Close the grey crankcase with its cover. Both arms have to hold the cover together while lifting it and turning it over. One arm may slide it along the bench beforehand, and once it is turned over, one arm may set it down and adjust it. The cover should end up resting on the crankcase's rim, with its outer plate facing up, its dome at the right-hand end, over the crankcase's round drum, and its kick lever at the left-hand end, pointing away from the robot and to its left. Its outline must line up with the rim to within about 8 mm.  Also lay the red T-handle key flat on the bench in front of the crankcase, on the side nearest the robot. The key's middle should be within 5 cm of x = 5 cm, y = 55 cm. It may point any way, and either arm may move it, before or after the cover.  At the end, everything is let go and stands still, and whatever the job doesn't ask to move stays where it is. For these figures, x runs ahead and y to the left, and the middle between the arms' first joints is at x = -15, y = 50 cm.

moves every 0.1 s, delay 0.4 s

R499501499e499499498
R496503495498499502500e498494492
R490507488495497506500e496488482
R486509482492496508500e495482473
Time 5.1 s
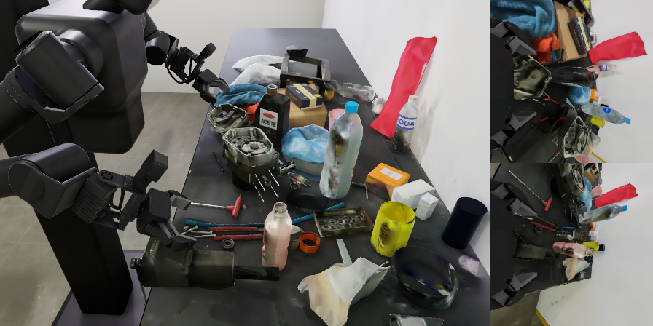C535 R478636382581556518520502402107e354606396 L485637543576558471465498406107e360600552

R484510478490494509500e494475467
R483510475489493511500e496469460
R484508472488491512500e500463455
R486505471486490513500e506458451
R490502473486488513500e513455449
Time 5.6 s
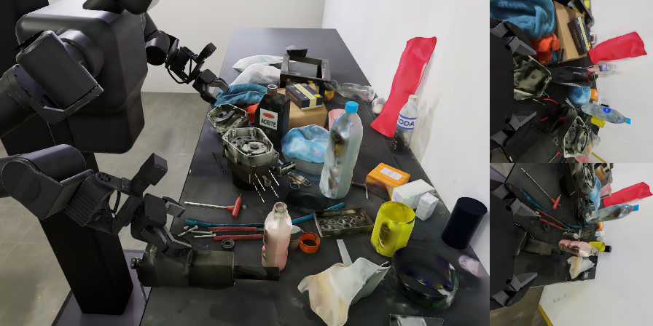C535 R474638377575564517525496403107e353600388 L485637543576558471465498406107e360600552

R497499476486486512500e521454449
R504498481487484512500e530454450
R511497490488483511500e540456452
R517498499490482510500e548460456
R522500510492481509500e556466461
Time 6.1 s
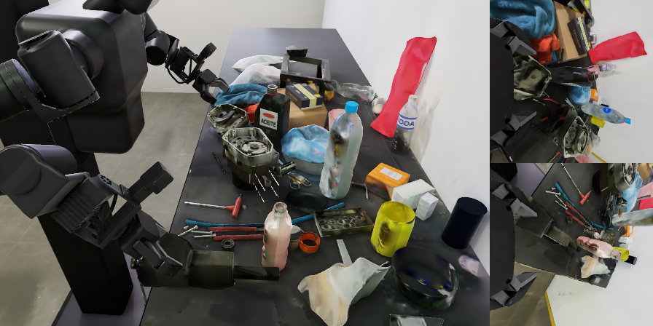C535 R468641364558581512544482412107e356581365 L485637543576558471465498406107e360600552

R526503522494480508500e562474466
R528506533497480507500e566483473
R527509543500481507500e567492480
R524511552502481506500e567500486
R520512559505482505500e563508493
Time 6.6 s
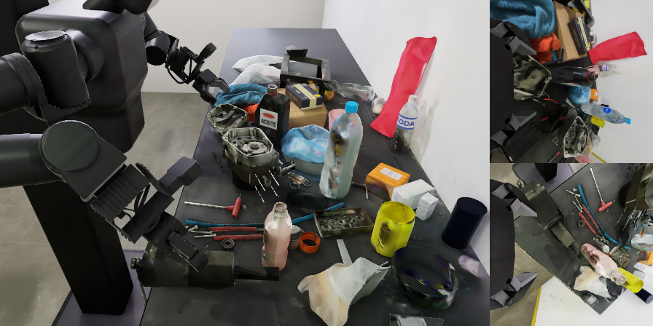C535 R477640364539591512572478434107e379562343 L485637543576558471465498406107e360600552

R515513563507484505500e558514498
R511511564508486504500e553518503
R507509562508488504500e546520506
R503507557508489503500e539522508
R499505551508491503500e530521509
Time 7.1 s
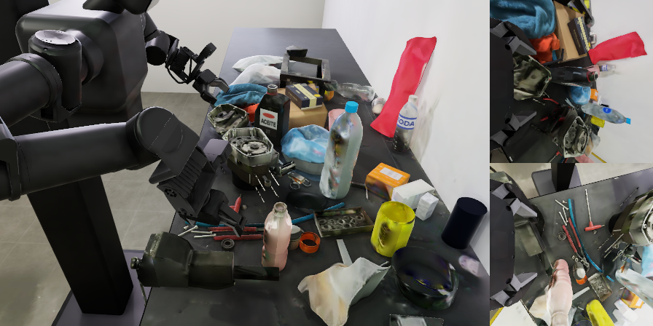C535 R489644389523594526591488461107e411560335 L485637543576558471465498406107e360600552

R497503541507494503500e523518508
R498502530505496502500e516514507
R499501517503498501500e509509504
R500501507e504504502
hold
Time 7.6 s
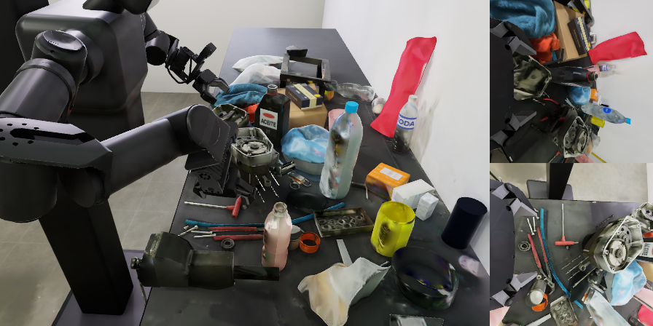C535 R491647417512590542598497479107e431570338 L485637543576558471465498406107e360600552

hold
hold
hold
R501507502500500501460 L499501504502502499460
R502513505500500501460 L499502508504504499460
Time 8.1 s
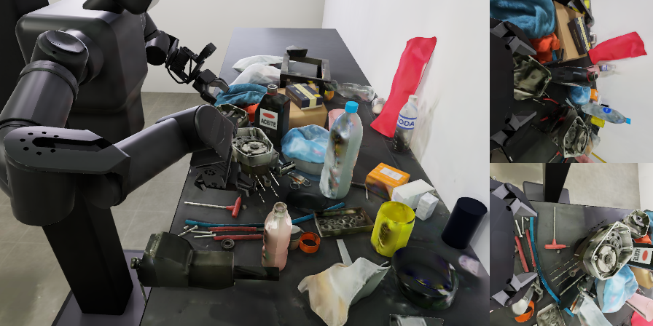C535 R491648424509588546598499481107e435573340 L485637543576558471465498406107e360600552

R502522509500499500460 L497506513508507499460e498478522
R503529511500499500460 L497506517511510497460e498473526
R502532511501499502464 L494510519511511499460
R502531511501499501477 L495510519510510499468
R501527507500500501490 L496508520511510498484
R499524506 L496507519511510498495
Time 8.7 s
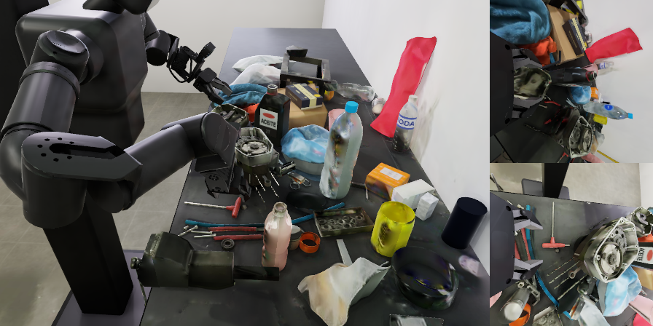C535 R493654426510588546598499482061e438577341 L486637547576557470458508410059e360596556

R500519503 L496507519511510498500
R498515501 L496507519511510497500
R499511499 L496507520510510497500
R499508500 L496508520510510498500
R499505500500500500470 L498506516509507499500
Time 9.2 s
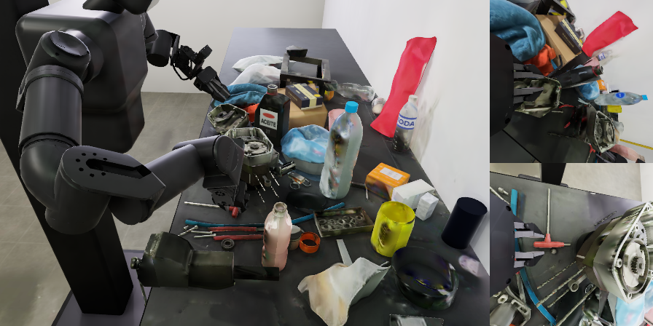C535 R494667430508588546598500482031e442584345 L484641556573560467443527423021e360588564

R499502500500500500470 L499504512506505499500
R499501500500500500482 L499502506503503499500
R499501500500500500487 L499501503
R499501500500500500487
R499501500500500500487
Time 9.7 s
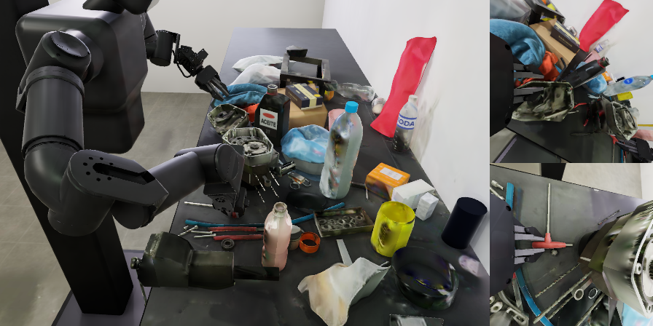C535 R494671430508588547598500482017e442586346 L483643565570563466433542439021e362585569

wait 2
R497495500 L506505497
R496489500 L511509494500501500500
R489487506500507500490 L514510491500502500500
R483487512500514499490 L515510492500502500500
R474490518500518500490 L514512495
R473492519500520500490 L512514498
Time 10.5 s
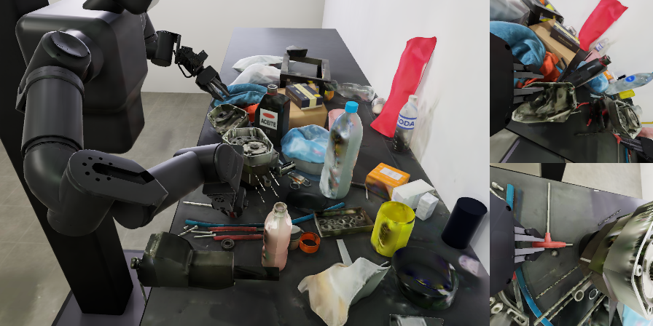C535 R493670430508588546598501482014e442586346 L483645565570563466432543441021e364586570

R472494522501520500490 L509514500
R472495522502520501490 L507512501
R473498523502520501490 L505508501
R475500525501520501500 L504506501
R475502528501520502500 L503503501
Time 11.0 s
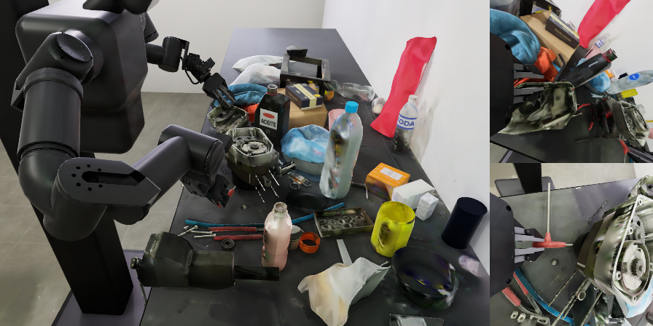C535 R484666436523589540588499452014e439589346 L489651563569563465431543442021e370590574

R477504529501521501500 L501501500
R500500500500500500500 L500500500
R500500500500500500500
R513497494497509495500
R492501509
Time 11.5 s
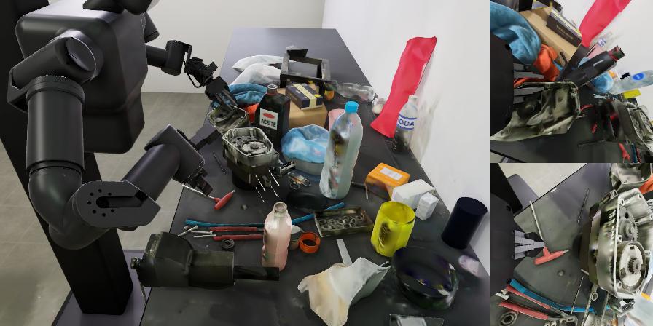C535 R474665447538588528562498421000e436601352 L491655564569563465431543442021e372591575

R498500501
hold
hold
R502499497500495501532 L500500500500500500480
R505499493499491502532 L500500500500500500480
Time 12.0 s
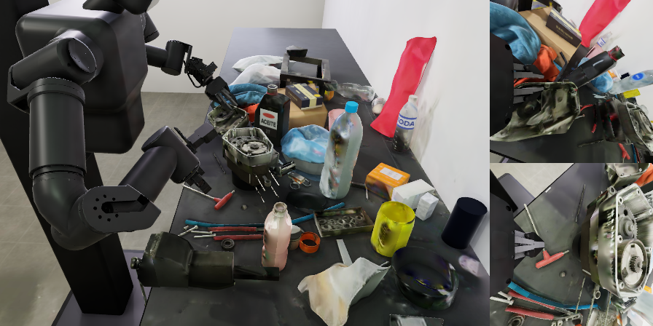C535 R473665448540588526558497419000e435605354 L491655564569563465431543442021e372591575

R516499485498487502524 L500500500500500500490
R520498481498482502508
R524498478497482501500
R522498480497483501500
R517503486498490500500
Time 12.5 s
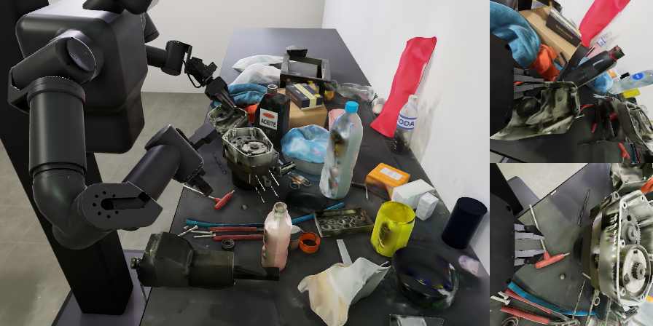C535 R473665447534589530567500425027e437602353 L491655564569563465431543442005e372591575

R511508491499495499500
R502513495
R501513497
R499511498
R498508499
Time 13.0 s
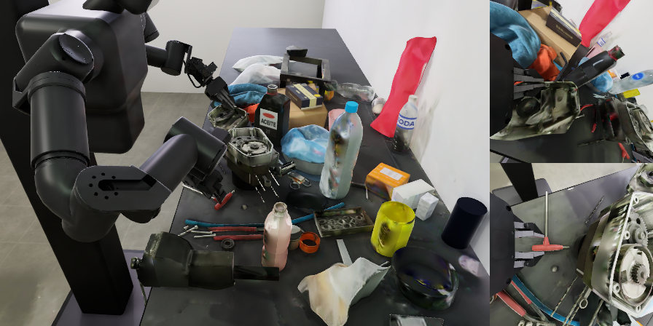C535 R481666440522591535584501446032e442594350 L491655564569563465431543442005e372591575

R499504500
R499502500
R500501501500500501468
R500501501500500501468
R500500500500500500481
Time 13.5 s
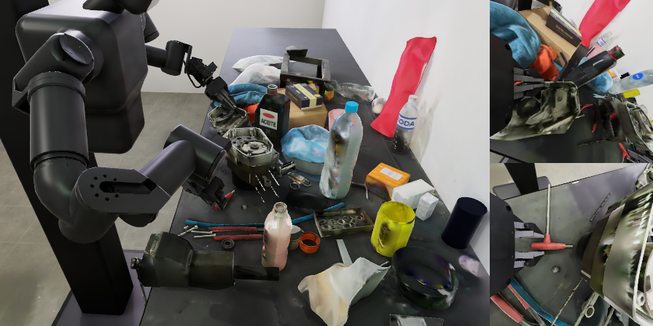C535 R482671439521591535585500448032e441595350 L491655564569563465431543442005e372591575

R500500500500500500487
R500500500500500500487
R500500500500500500487
hold
hold
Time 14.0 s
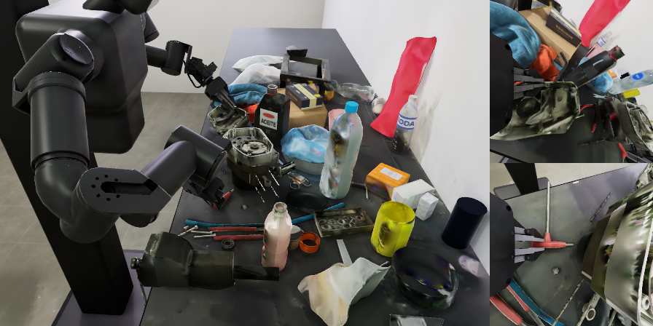C535 R481671439521591535585501447014e441595350 L491655564569563465431543442005e372591575

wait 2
R498497500
R496494500
R491493506500507499490
R488494511500513499490
R481497519501515501490
R481498520501517501490
R480499522501518501490
R481500522501518501490
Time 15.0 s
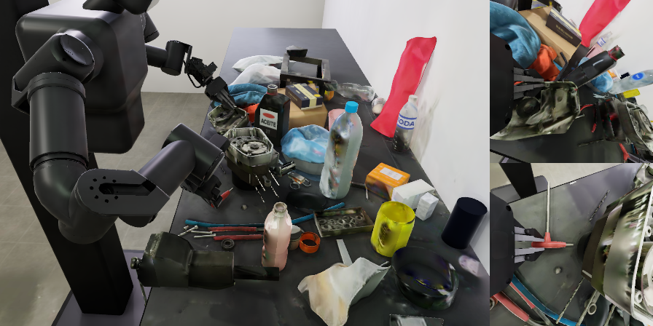C535 R479670440524591532581499441014e440596351 L491655564569563465431543442005e372591575

R481501525502517501490
R482502526501517501490
R486504522501513501490
R489506518501509501490
R495507509500505501490
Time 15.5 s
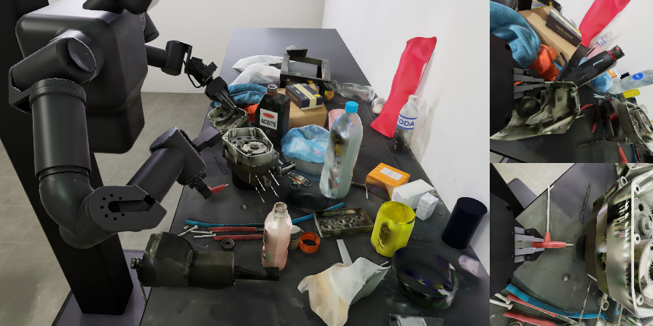C535 R472669449534591523557499418014e436607357 L491655564569563465431543442005e372591575

R497506506
R501504501e506497499
Re506497498
R501500499500499500514
R501500499500500500512
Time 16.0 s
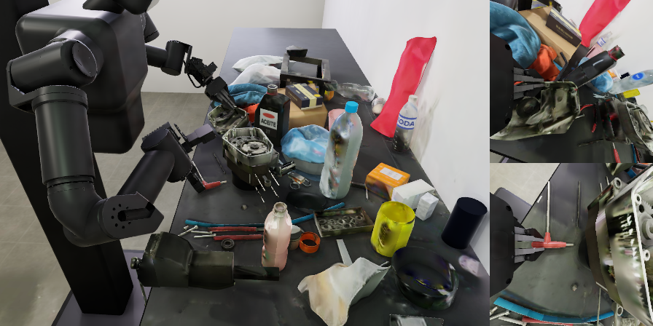C535 R467671457537591517541500409014e433617365 L491655564569563465431543442005e372591575

R501500499500500500510
hold
hold
hold
hold
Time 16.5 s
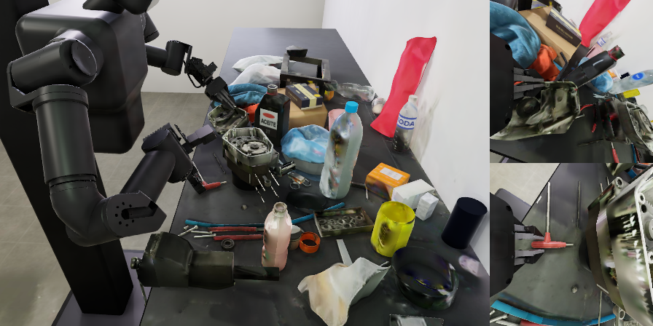C535 R467671458537591518541501409024e434616365 L491655564569563465431543442005e372591575

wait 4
R502493502500498498500 L496498497500498503496
R504486503501495497500 L491497494500495505496
R506477508503492494500 L482496488499493506496
R509471510503490492500 L476495481498493506496
R506476515503488492500 L473496478498495503496
R505483517503488492500 L473496477498496500496
R501487519504488492500 L473496479499497499496
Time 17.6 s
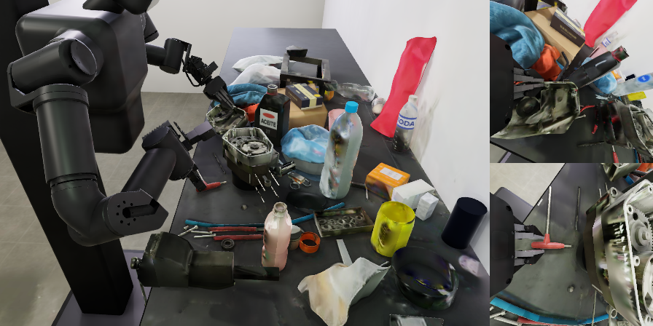C535 R468668459538590520546501411025e436615365 L489654564568567470432540438005e370590574

R499488520504488492500 L473496478498498499496
R498489520503488492500 L474497479498500499496
R498488520503488492500 L475497480498502499496
R498488520504487493500 L476497480498504499496
R498489520504487493500 L477496481499504499496e492472497
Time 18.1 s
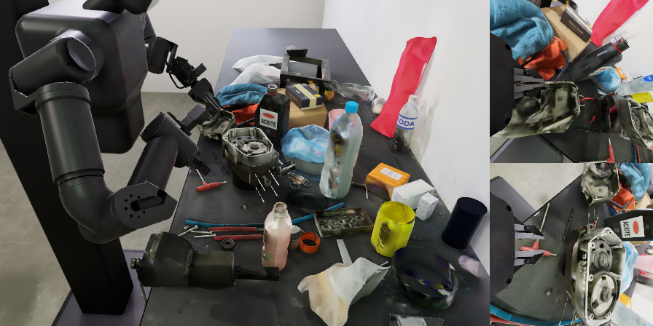C535 R470659466545583534563498423025e441613365 L475654557567570476437537432005e358583564

R499489520503488492500 L482496484499506500496e498475506
R498489521503488492500 L487497485499510501496
R497489523504488493500 L497496489500513500496
R497490524503488493500 L503495492501514500496
R497490526503489493500 L508495494502516500496
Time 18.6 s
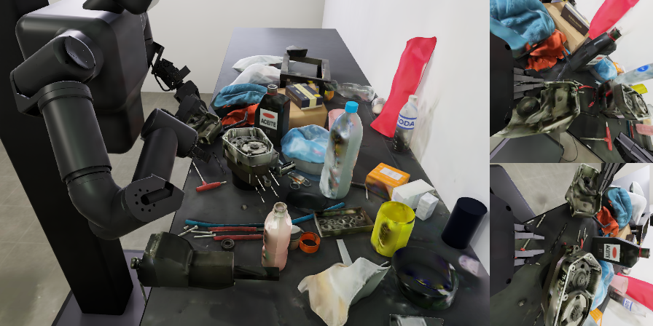C535 R470654476546574549578492438025e445612367 L463654550567570474435538434005e352572559

R497490528503489493500 L510495494502518500496
R496492529503489493500 L512495494501518500496
R496492530503489493500 L512496494501517500496
R495493532503490494500 L511496494501517500496
R496493534503490494500 L510496493501518500496
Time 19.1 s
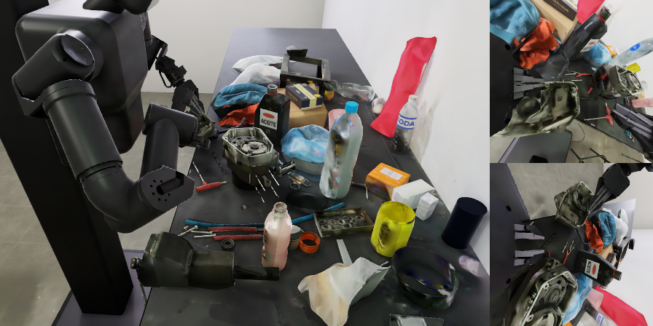C535 R469649488543565562588484455025e451612372 L461654548557573462420537452005e357569567

R495494536503490494500 L509496493502518500496
R495494537503490493500 L509496493502517500496
R494494538502490493500 L508496493502517500496
R494494538502490494500 L508496494502518500496
R495494536503491494500 L507497494501514500496
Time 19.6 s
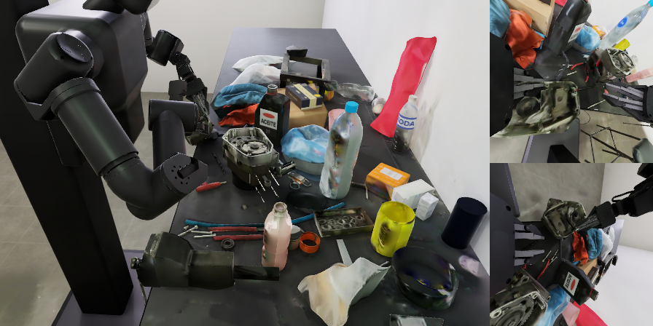C535 R467645504538557573593476471025e459612382 L466653547542576451409537480005e368570580

R496495532502492495500 L505497495500510500496
R496497524501494496500 L503497496499506500497
R498496518502495496500 L501498496
R498499509501497498500 L501497496
R499500503e498503503 L501497496
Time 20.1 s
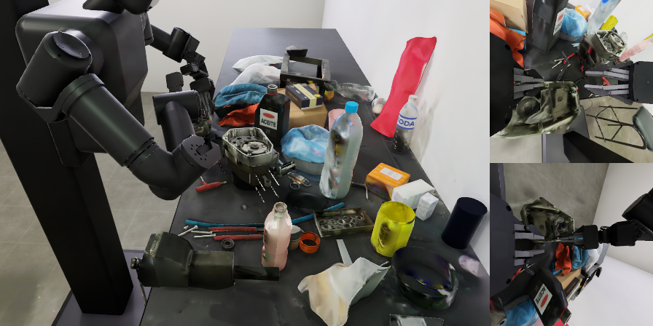C535 R465642522530550581593467486025e466610396 L469652546527579445407536506004e380571588

R499499502 L501497496
R498498502 L500497496
R498498502 L500497496
R498498501 L501498496
R498498501 L501498496
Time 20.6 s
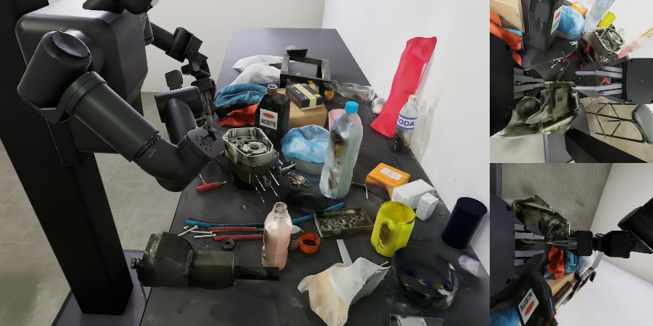C535 R464642528528548583592463490025e468609401 L469652546525579444407536510004e382571590

R498498501 L500497496
R499498501 L500497496
R499498501 L500498496
R499499501 L500498496
L500497496
L500497496
L500498496
L500498496
L500497496
L500497496
L500498496
L500498496
R502506507 L500497496
R504512513 L500497496
R504517514 L500498496
R503517514500500501500 L500498496
R504518510 L500497496
R506519506 L500497496
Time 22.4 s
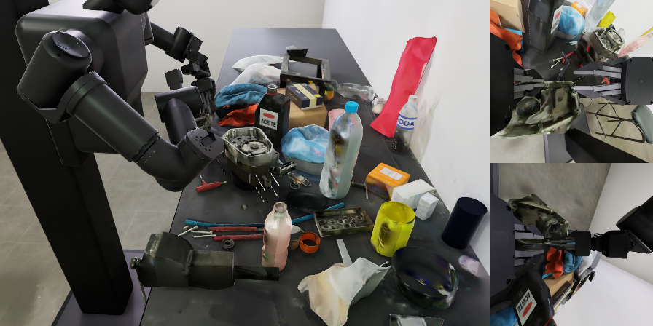C535 R465642530528547584592463490025e467610402 L469652546525579444407536510004e382571590

R506517503 L500498496
R505515502e492508500 L500498496
R503512500e492508499 L500497496
R503510499 L500497496
R504506499 L500498496
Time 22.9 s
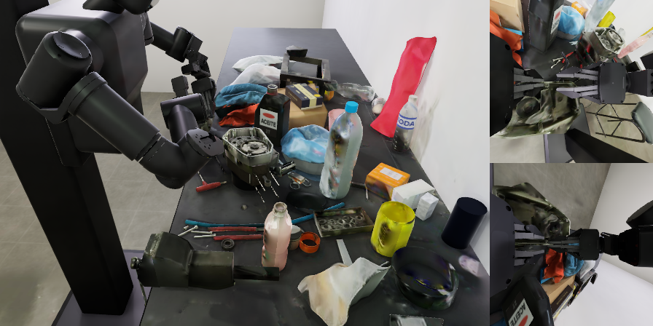C535 R467649535528546584592463490025e466612406 L469652546525579444407536510004e382571590

R502504498 L500498496
R500502498499500501476 L500497496
R500502498499500501476 L500497496
R501501499500500500486 L500498496
L500498496
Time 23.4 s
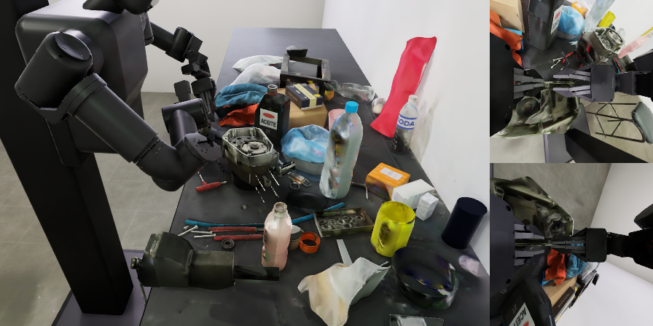C535 R468653536527546584593463490025e464614407 L469652546525579444407536510004e382571590

L500498496
L500498496
L500498496
L500498496
L500498496
L501498497
R500495499 L501491497
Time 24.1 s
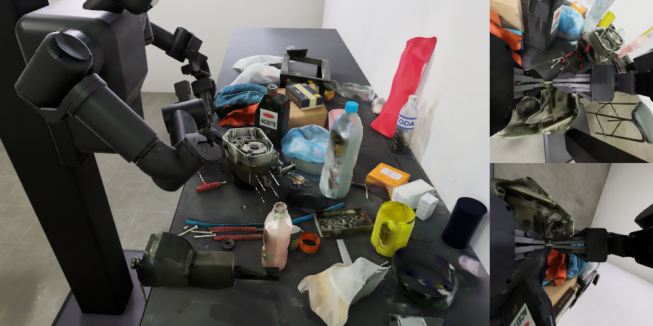C535 R468653536527547584593464490005e464614407 L469652546525579444407536510004e382571590

R500488499 L500485497
R501478499 L502475496
R502472499500500499497 L503469496499499498497
R509465495499498493497 L509462492499498492497
R514462492499497488497 L513459489499497487497
R520460488499496484497e518477490 L518458485498496483497
R523460486499495481497e519472487 L521458483497496480497
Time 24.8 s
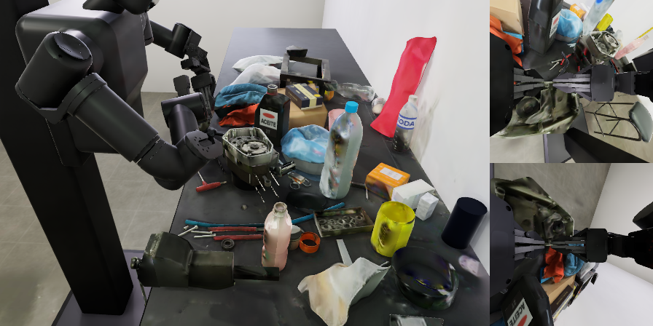C535 R469647536527547584593463490005e466612406 L469646546525579444407536510004e379570588

R523460486498495481497 L521458483497496479497
R523459486498495480497 L521458483498495479497
R523460488498494480497 L522459485498495480497
R524460489498494480497 L522459486497495480497
R525459491497494480497 L524460488497495480497
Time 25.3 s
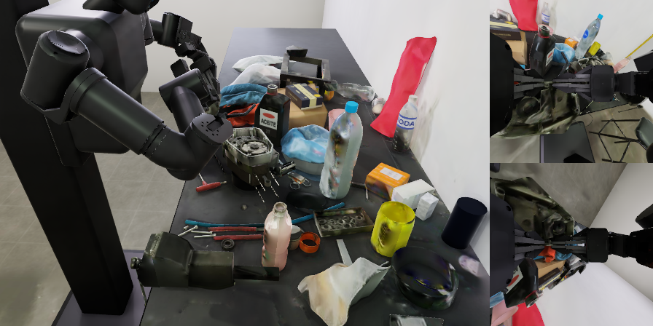C535 R477628530533541585581441497005e474601402 L477627541548569445419558503004e370572581

R526460493497494480497 L525460489496495480497
R528459495497494480497 L526460492496495479497
R528460497496494481497 L527461493496495480497
R530460499496494481497 L529461495495495480497
R531460500496494480497e500463493 L530462496495495480497
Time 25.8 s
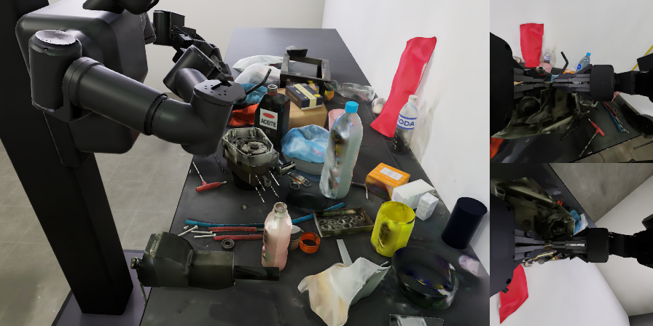C535 R491608525538532587555417507005e483580395 L489608535573546449444583493004e365579575

R530460499495494480497 L530463495495496480497
R529461499496495481497 L529463495496496480497e528529506
R526463496497495481497 L526465492497496480497e529527505
R523465494497495480497 L523466490497496479497
R518468490498496481497 L519470486498497480497
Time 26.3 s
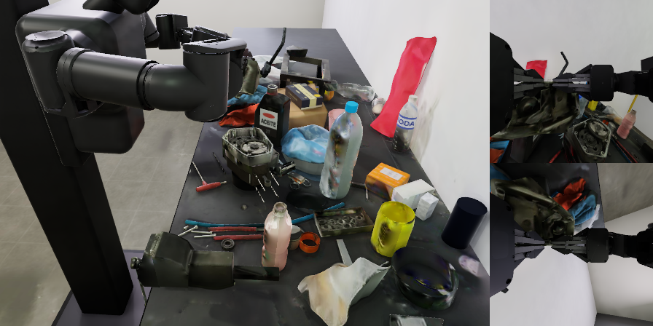C535 R506589523538526589523404518005e485559391 L503590533589513456477596482004e371590575

R515470488499497481497 L516472483499498480497
R511472484500498481497 L512473480501499480497
R508473482501498481497 L510475478502499480497
R504476478502499480497 L506477474503500480497
R501478475503500480497 L503479471503501480497
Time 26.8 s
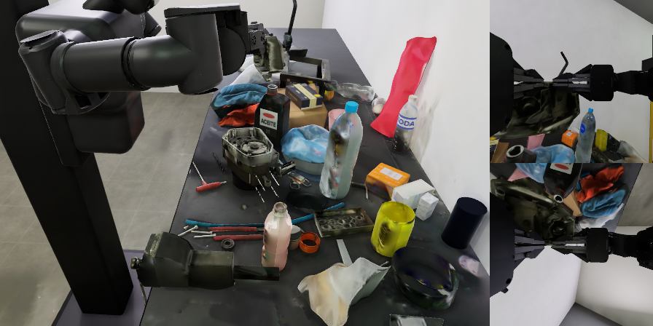C535 R518573520538517591488404524005e482545386 L515575530591480463512596476004e385601578

R497481471504500481497 L499482468504501480497
R494482469505500481497 L497483466505501480497
R493484467505501481497 L495484464506502480497
R491485467506501480497 L494485463507502480497
R491486467506500481497e485512475 L493487463507501480497e529521481
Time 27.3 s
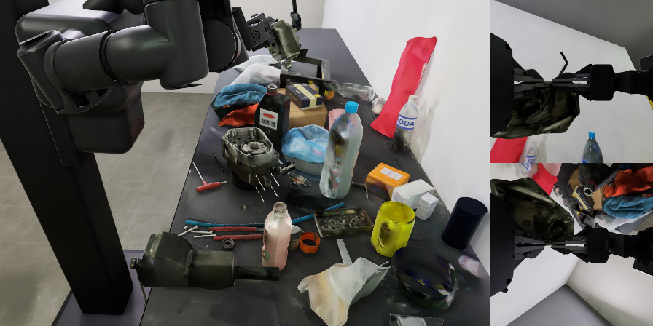C535 R521562509540501592455413520005e477540377 L519564518579450464545587480004e402608580

R491487467506500481496e485514476 L493488463506501480497e529520478
R490489467507501481496 L492490464506502481496
R489490468508501481496 L491491465507502481496
R487492470508500482496 L489493467507501481496
R486494471508500482496 L488494468507500481497
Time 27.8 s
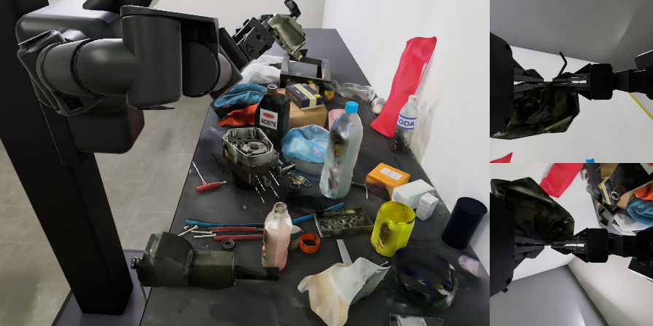C535 R518556491537479591427433514005e470544365 L517558501557430456573567488005e417617574

R485495472508500481497 L487496469508500482497
R485497473508499481497 L486498470508500482497
R485498474508499482497 L485500471508500482497
R485499474509499482497 L485500471509499482497
R487498480508499485497 L488500477507499485497
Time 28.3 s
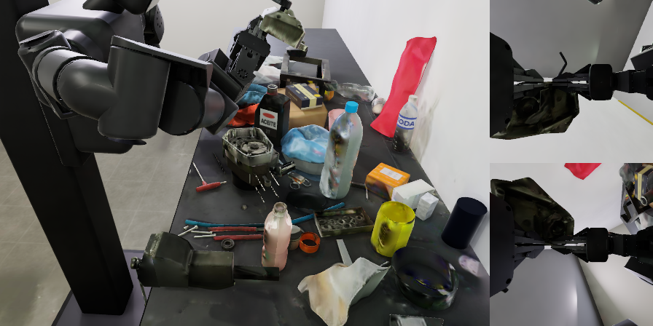C535 R511553475526457586409460507005e464551356 L511553485530421447592539493004e429623565

R491498486505500489497 L492501482505500489497
R495497493503500495497 L496501490503500494497
R498496498 L498501495
R498496501 L499501498
R498496501 L499501498
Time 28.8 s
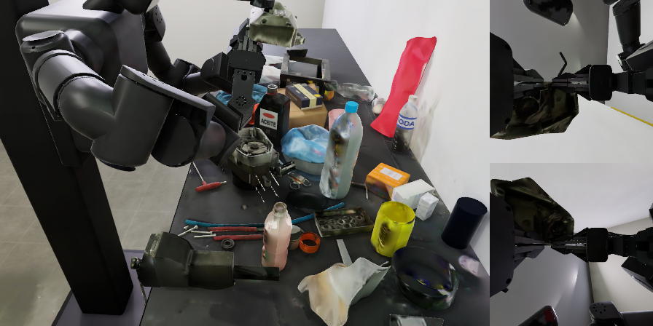C535 R504553463509441580401488503005e462560354 L504553473507423436599511498004e437624560

R498496501 L499501498
R498496501 L499501498
R498496501 L499501498
R498496501 L499501498
R498496501 L499501498500500499517
R498495501 L499500498500500500517
R498494500 L500500499500499500513
R497492500 L501502499
R497492500 L502503499
R497493500 L502502499
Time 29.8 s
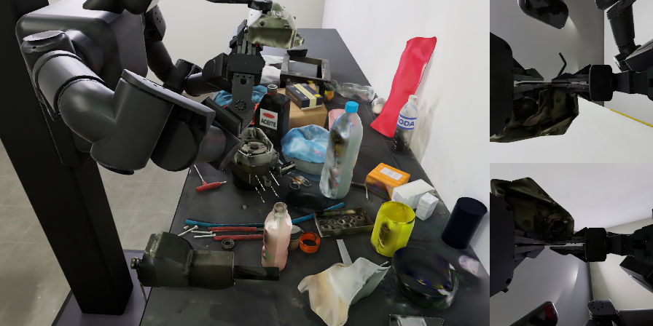C535 R504554462509440580401490503005e462561354 L503553471504424435600508497012e439624559

R497493500 L502502499
R497493500 L501511503
R497493500 L500519507
R497492500 L502528510
R497493499 L502532512
R498495500 L502527512502502507500
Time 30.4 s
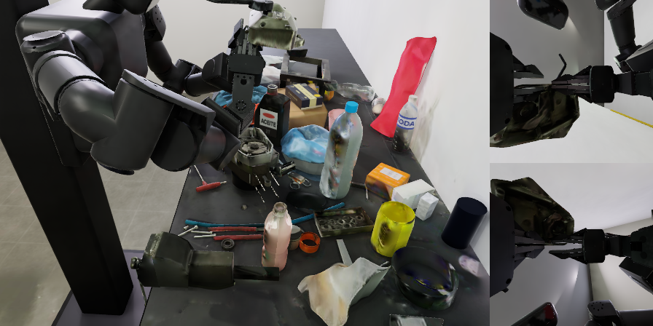C535 R504555462509440580401489503005e462561354 L503553472503424436600507497020e438624560

R499495500 L502520511502506512500
R499496500501501498497 L500512510503509515540
R500497500501503498497 L501508508504512518540
R501500500500505499497 L501505508504512518527
R503503500500507500497 L501505509504512518508
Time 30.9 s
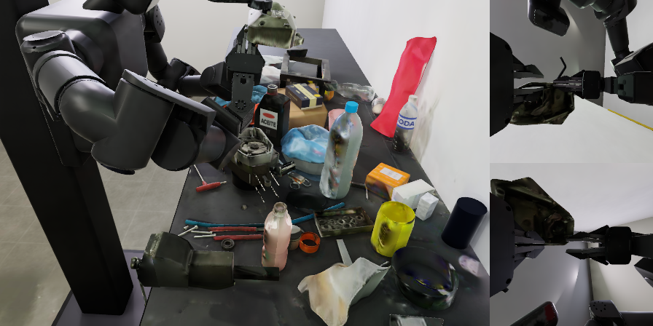C535 R504554462508440579401490503005e462561354 L502563477506424436599513493020e432623564

R503504501500509499497 L500505509504512519500
R503505502500510499497 L501505508505512519500
R503506502500510499497 L502503507505511519500
R504505501500510499497 L504501507504510519500
R504505501500510499497 L504499506504510519500
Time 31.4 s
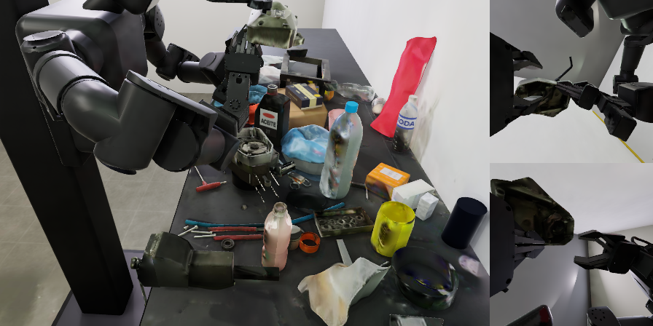C535 R504554463514439578401492512005e463562355 L502565482514429431585545471059e430613576

R504503501500511499497e498514499 L505498506505509519500
R504502502500510499497e497515499 L506494505505508519500
R505502500501511499497 L507492504505508519500
R506503500501511498497 L508489504505507519500
R505503502500510498497 L510487504505506520500
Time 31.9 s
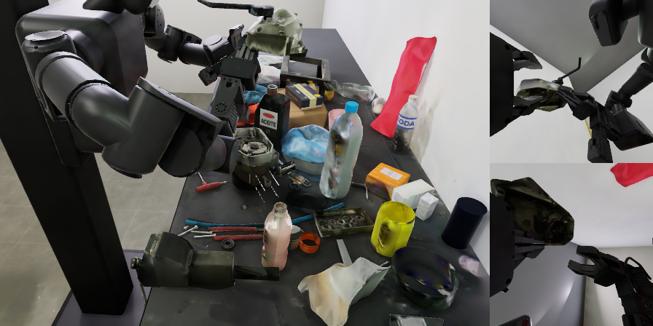C535 R506558464529440575405493531005e465565357 L503564486522439424554573458059e430600587

R505503503500510499497 L510485503505506520500
R504502502500510499497 L511483502506505520500
R504503503500510499497 L512480501506504520500
R504502503501510499497 L512479501506504520500e503477505
R504502504501510498497 L512480500506504520500e503481503
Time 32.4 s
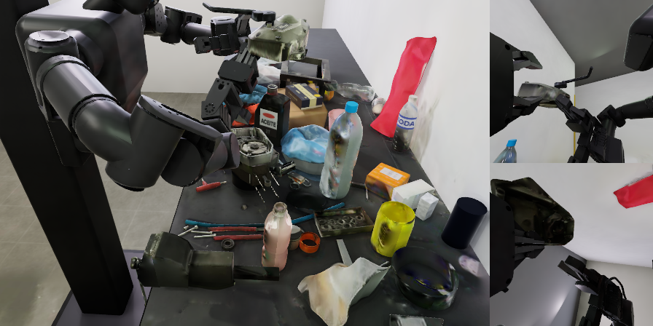C535 R509561465542440568413495549005e464572357 L507557488531454417515589456059e432585594

R504502504500510498497 L511480500505503520500
R505503504500510499497 L510482499504501520500
R505503503500510499497 L509484498504500520500
R504502504500510498497 L508487496503499519500
R504502504500510498497 L506487495502497518500e510506497
